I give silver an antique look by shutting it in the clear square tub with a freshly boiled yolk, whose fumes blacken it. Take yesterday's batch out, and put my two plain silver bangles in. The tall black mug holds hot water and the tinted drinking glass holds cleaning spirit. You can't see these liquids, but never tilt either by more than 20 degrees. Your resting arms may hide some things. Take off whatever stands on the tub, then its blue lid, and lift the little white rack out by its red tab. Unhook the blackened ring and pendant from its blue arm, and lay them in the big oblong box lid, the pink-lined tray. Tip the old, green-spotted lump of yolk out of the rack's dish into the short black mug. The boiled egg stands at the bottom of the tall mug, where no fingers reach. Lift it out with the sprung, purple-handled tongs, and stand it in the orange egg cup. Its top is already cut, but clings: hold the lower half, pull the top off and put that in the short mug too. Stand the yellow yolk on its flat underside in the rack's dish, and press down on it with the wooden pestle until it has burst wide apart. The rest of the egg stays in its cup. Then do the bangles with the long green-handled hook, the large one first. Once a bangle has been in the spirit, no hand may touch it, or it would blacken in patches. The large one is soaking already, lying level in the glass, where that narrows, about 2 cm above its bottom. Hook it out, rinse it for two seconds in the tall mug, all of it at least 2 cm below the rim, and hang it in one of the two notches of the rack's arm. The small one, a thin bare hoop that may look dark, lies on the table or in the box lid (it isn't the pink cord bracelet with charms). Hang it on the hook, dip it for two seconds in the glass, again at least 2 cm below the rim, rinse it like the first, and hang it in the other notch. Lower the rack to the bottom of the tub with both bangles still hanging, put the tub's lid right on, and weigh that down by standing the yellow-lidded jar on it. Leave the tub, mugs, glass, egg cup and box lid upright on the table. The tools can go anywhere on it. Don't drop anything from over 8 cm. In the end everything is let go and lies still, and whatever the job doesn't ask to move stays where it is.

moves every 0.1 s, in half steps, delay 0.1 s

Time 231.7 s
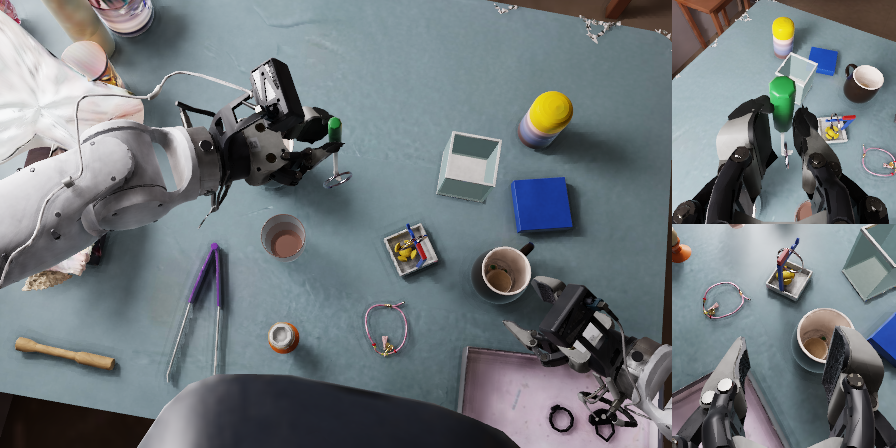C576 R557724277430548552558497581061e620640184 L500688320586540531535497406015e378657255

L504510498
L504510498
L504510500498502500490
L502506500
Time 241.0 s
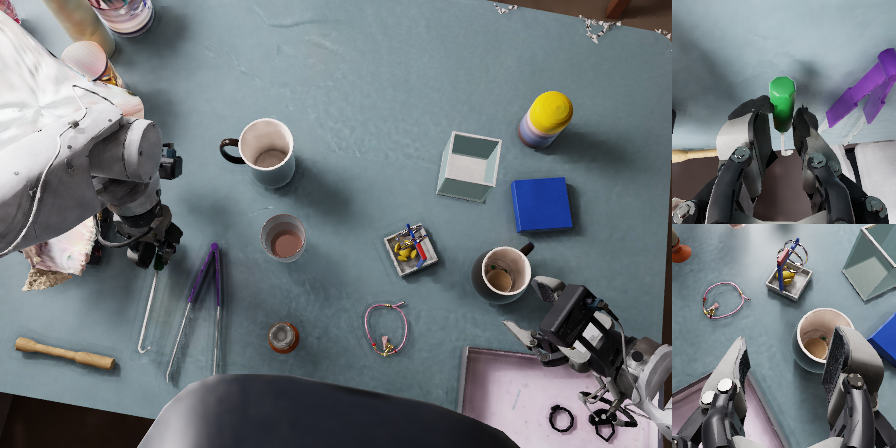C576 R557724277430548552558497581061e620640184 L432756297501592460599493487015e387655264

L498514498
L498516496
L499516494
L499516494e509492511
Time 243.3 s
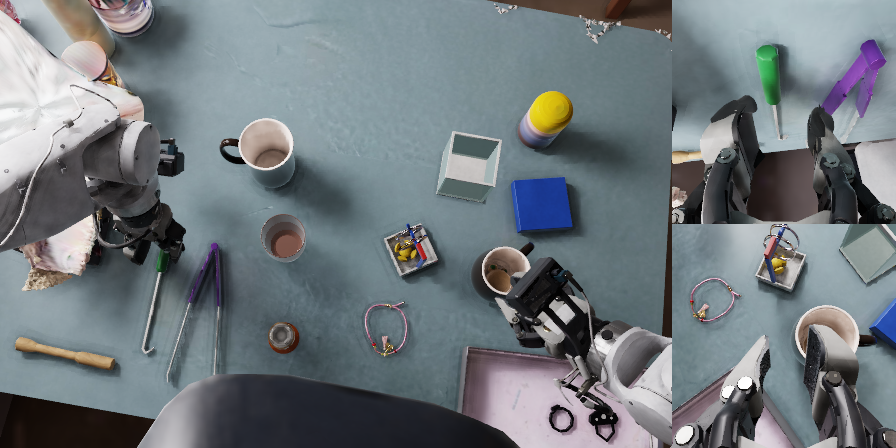C576 R551727282446567550569502573026e619643192 L436750298505595469598488482038e383650263

R445496536476516480500 L549470507528518479500
R443498534476514480500 L549472507528518479500
R445498534474514481500 L549474503528516479500
R445498536476516480500 L547474503528516479500
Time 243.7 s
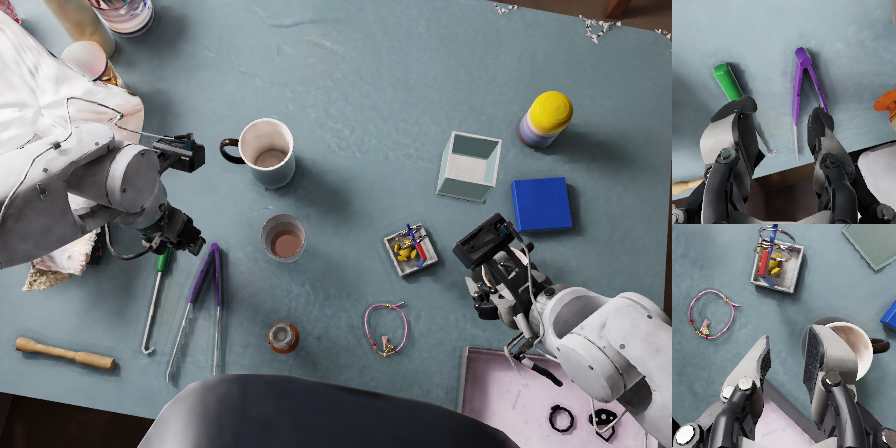C576 R544729287461582542577504564026e617647206 L445743301516598486593481469038e377647259

R450500539476518480500 L549474503528516479500
R448502538474516481500 L547474505528516479500
R452500539474516479500e429520610 L547474503526516479500
R466496526487510487500e454516563 L528484499515510488500
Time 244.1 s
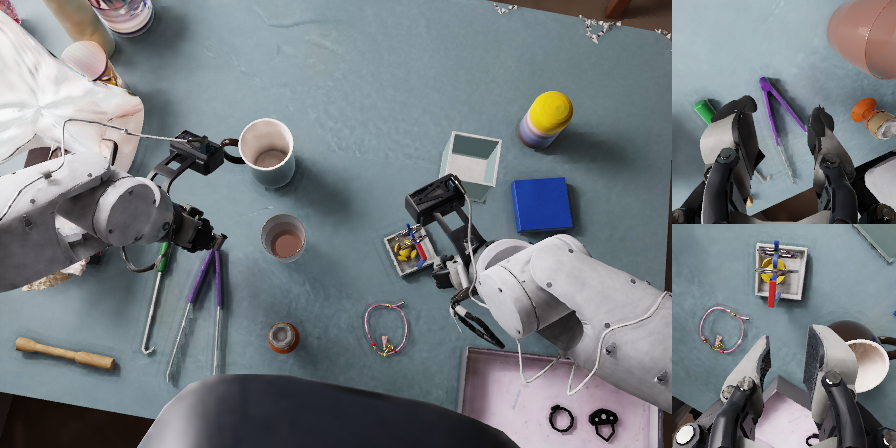C576 R535730293480594528585503552026e608650228 L455737303530595504585475454038e373645254

R470498521489508491500 L524488498513510491500
R478506516483512488500 L528486503517510488500
R470502521485510489500 L528484501517510488500
R483502514493506493500 L516492498509506493500
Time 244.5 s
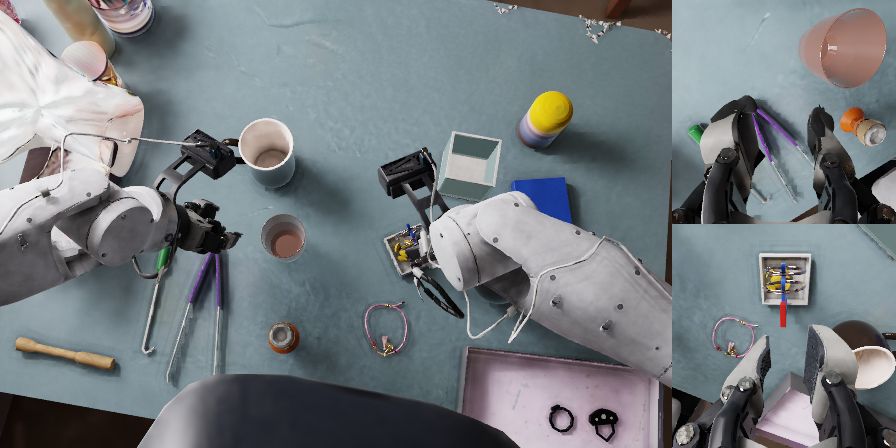C576 R529730297490598518590501544026e598652241 L462733303539591514579474444038e371645252

R495502507 L514494497507504493500
R502500502 L514494501509504493500
L514492499507506493500
L512494499506504495500
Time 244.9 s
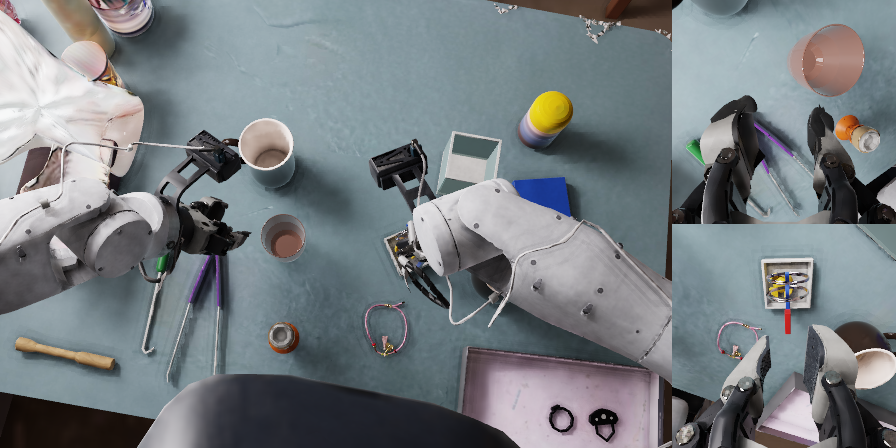C576 R528730298492598518590500543026e595651244 L465731303544588517576474440038e371645251

Re500486504 L510494501508504495500
Re500484504 L510496499508504495500
L510496497506504495500
L510498497504504496500
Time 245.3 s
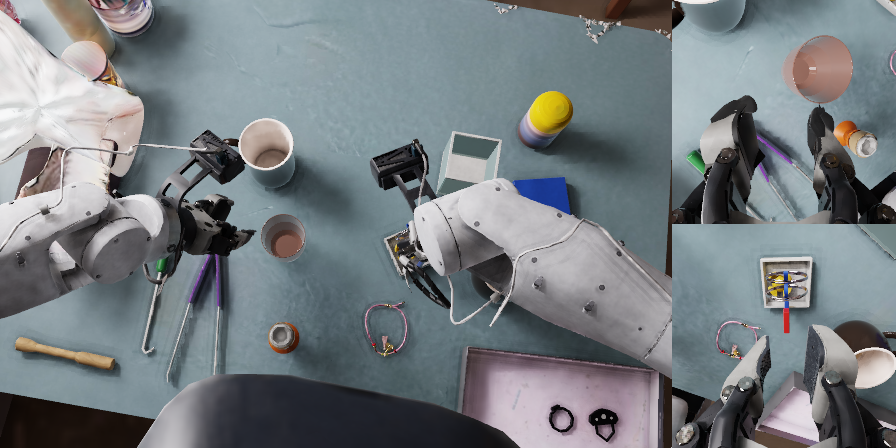C576 R529730298492598518590499543026e595650244 L466729304547586520574475438038e370645251

L506500497
hold
hold
hold
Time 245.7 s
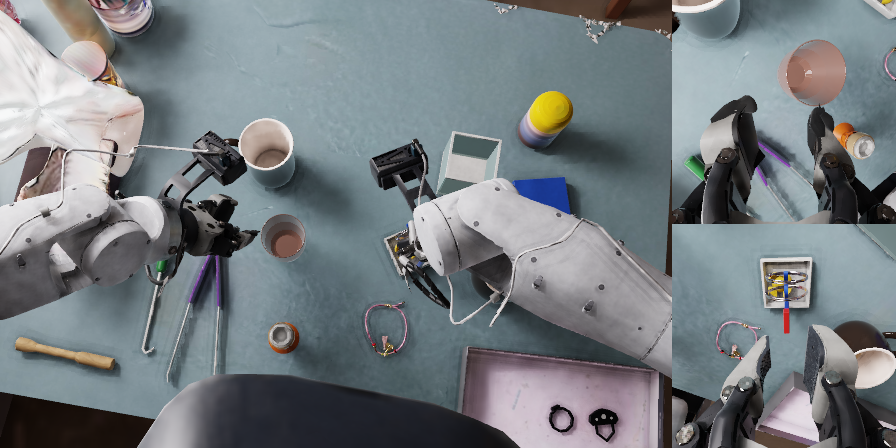C576 R528730298492598518590499543026e595650244 L467729304548585521573474436038e370645250

R496524504500498500500 L516492502511506493500
R495546507 L535480507523512486500
R496560502 L544476502526516481500
R496560504 L546474501528516479500
R498536502 L547476503526516479500
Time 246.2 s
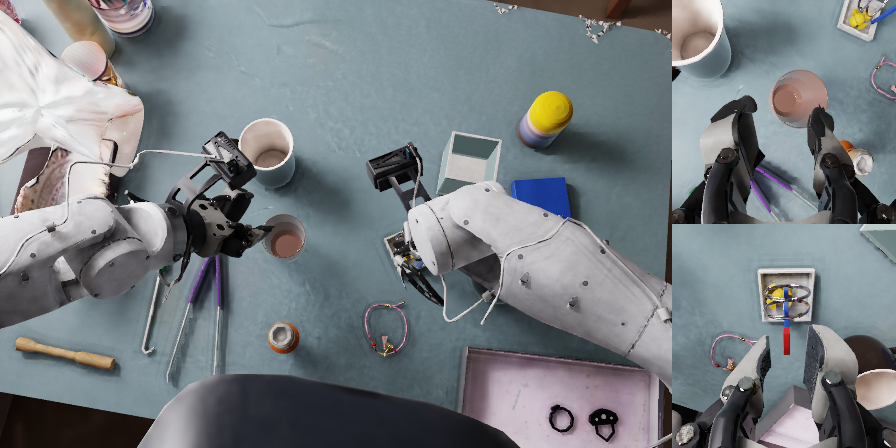C576 R528739300492598518590499544026e593653245 L476723305561573531563479425038e370646250

R500514498 L547476503526516479500
L547476505528516479500
L545478504526514481500
L526490501515508488500
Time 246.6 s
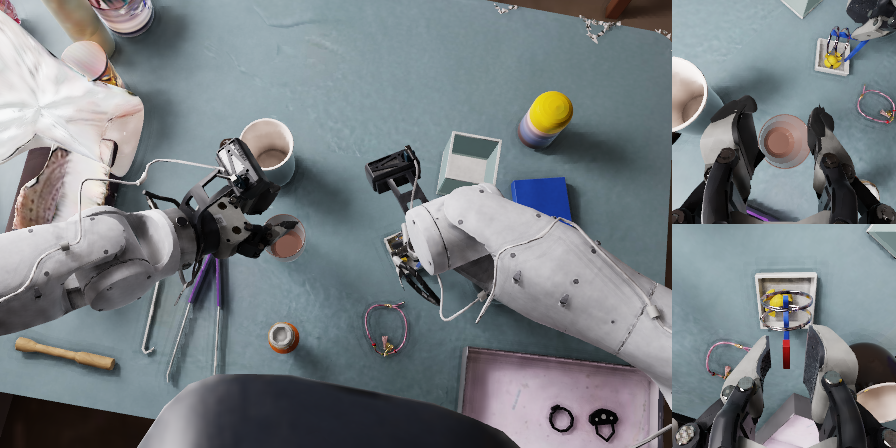C576 R528741300492598518590499544026e592655245 L485716306575556537551487415038e371649250

L524490502513508491500
L526488503515510488500
L528486503515510488500e510522501
L516496502509504493500e506518497
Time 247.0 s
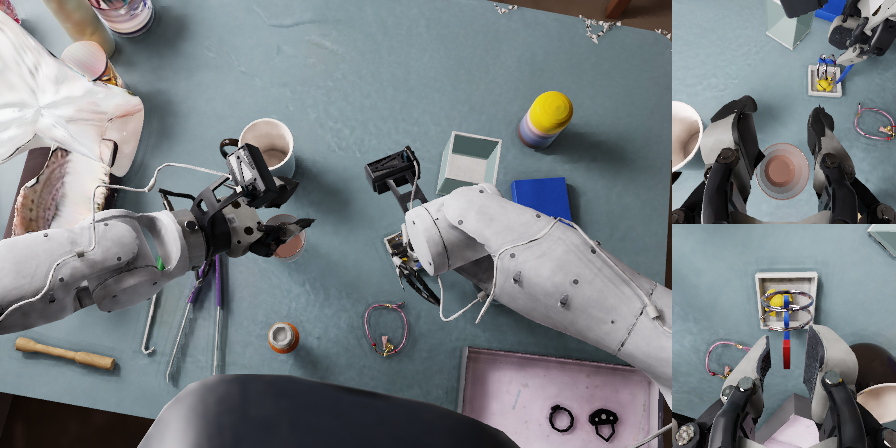C576 R528741300492598518590499544026e592655245 L490714306581546537544493411038e373651251

L514494503507504493500
L514492503509504493500
L512494503508504495500
L510496501506504495500
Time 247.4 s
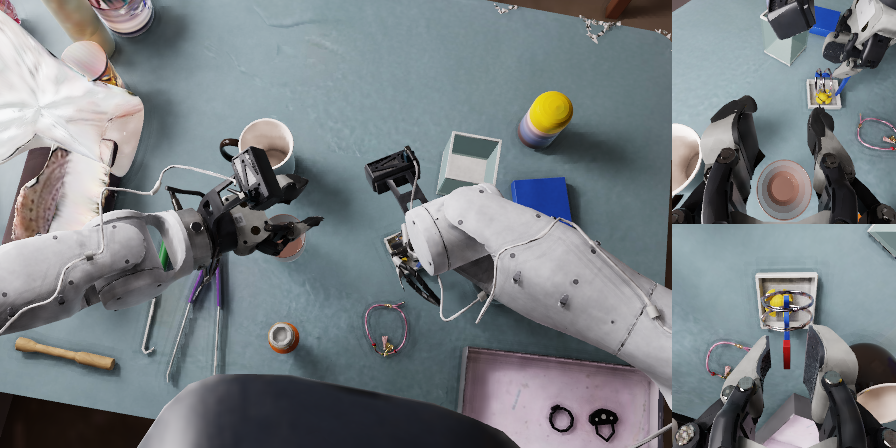C576 R528741300492598518590499544026e592655245 L493712306584540537542496409038e374654251

L510496501506504495500
L510496501506504495500
L510496501506504495500
L506498501
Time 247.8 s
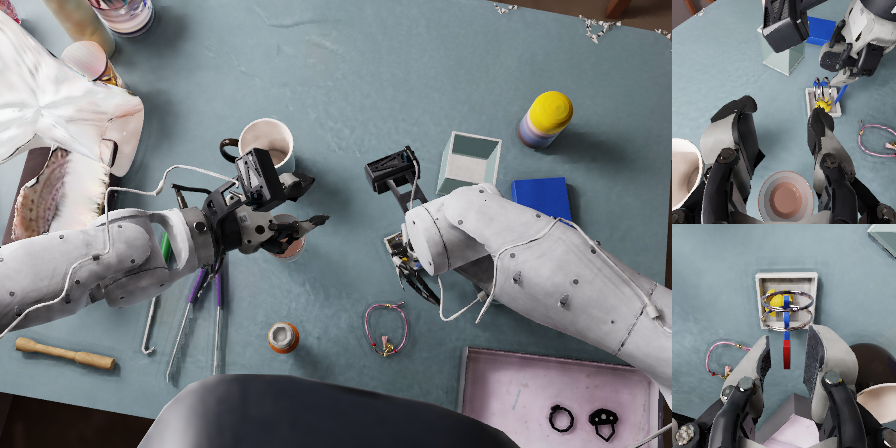C576 R528741300492598518590499544026e592655245 L495710307586535536539499408038e375655252

hold
hold
hold
hold
R500500500500500500473
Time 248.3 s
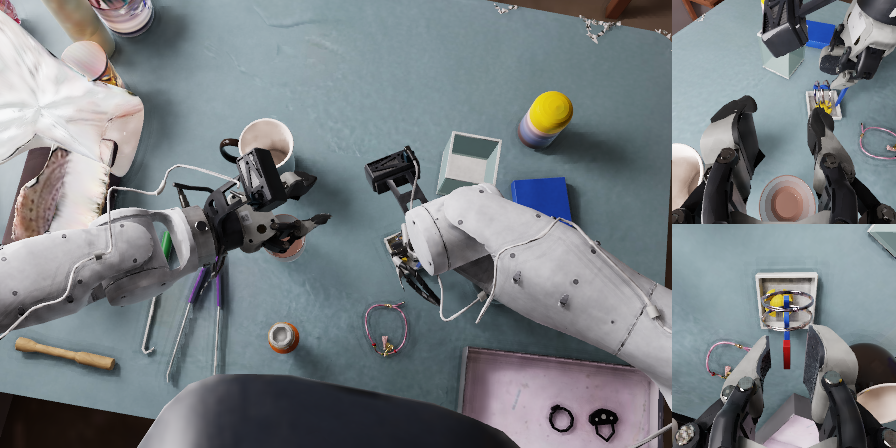C576 R528741300492598518590499544026e592655245 L495710307586535536539499408038e375655252

R500500500500500500473
R500500500500500500484
R500500500500500500495
R500500500500500500495
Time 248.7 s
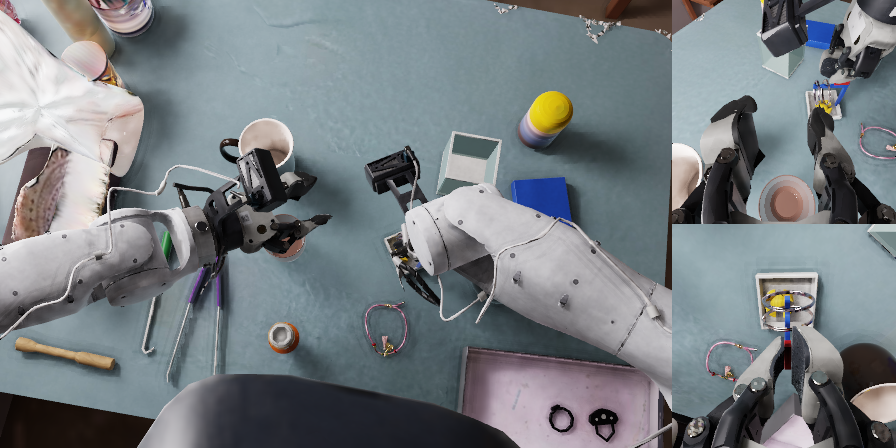C576 R528741300492598518590499544005e592655245 L495710307586535536539499408038e375655252

R500500500500500500495
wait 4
R500498500
R500496500
R500486500
R500476500
R500460504500506502495
R503450506500510502495
R505440510502514500495
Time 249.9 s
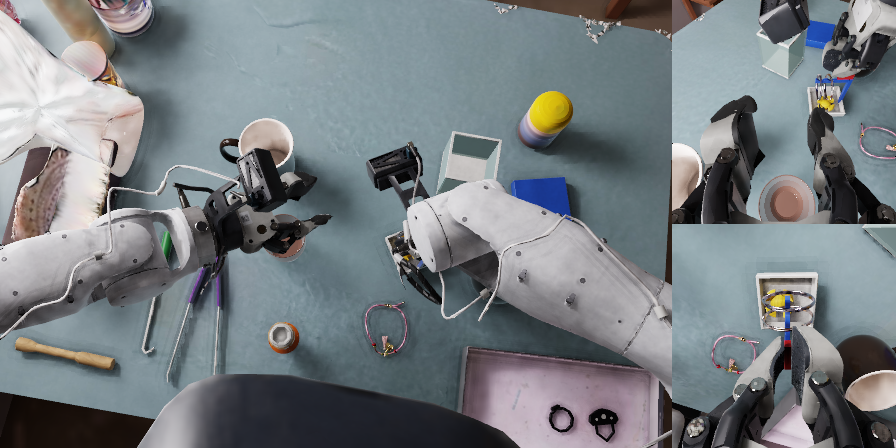C576 R528735300492598517591500541005e593652245 L495710307586535536539499408038e375655252

R507434511502516500495
R510432517502520500495
R514432523502524500495
R519442528502524500495
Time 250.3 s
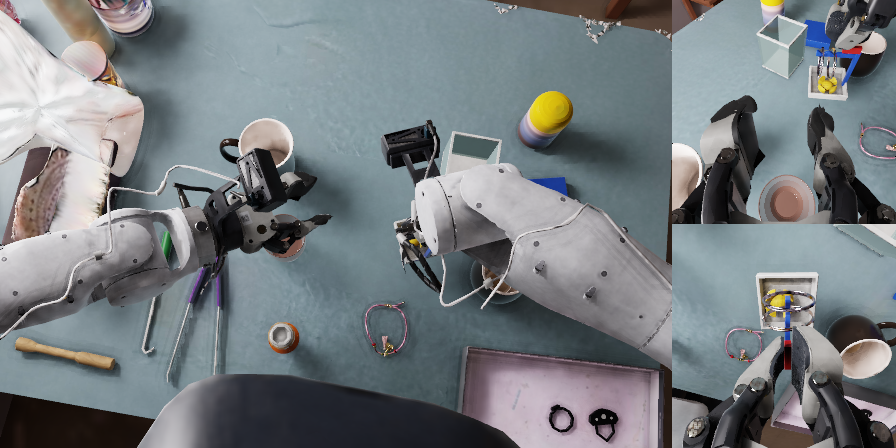C576 R530723302495598518596499527005e594647246 L495710307586535536539499408038e375655252

R526452536502524502495
R535468545500526500495
R541478550500528500495
R542486554502526500495
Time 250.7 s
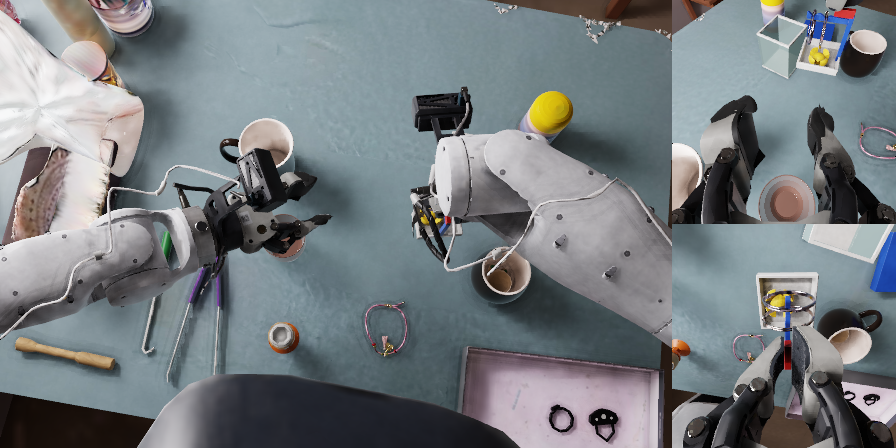C576 R537716310499598519600499510005e594643247 L495710307586535536539499408038e375655252

R537492548502524500495e491478511
R526494536500516500495e491478509
R525494530500512498495
R523496526500512500495
